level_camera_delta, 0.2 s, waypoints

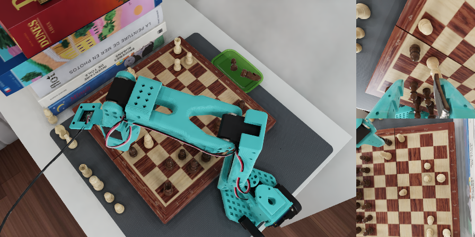R -75 462 203, -8 100 4, 28 -2 96, 18. Camera 559, 0 89 45, 100 -1 0

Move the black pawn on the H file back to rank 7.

R499516498500500499501
